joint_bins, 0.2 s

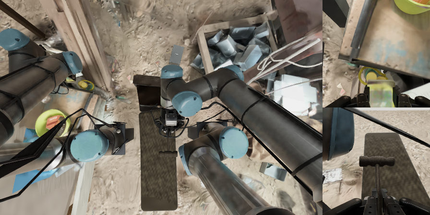R joints 112 -101 141 -86 -74 18, 29 -34 527, -72 2 -70, 4 100 -1, 10. L joints 102 -85 135 -135 -88 11, 327 484 463, -10 2 -100, -2 100 2, 41. Camera 77 5 1206, 11 -1 -99, -2 -100 1

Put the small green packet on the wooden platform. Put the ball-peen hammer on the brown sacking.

159 122 137 114 147 152 0 143 129 132 121 127 144 3
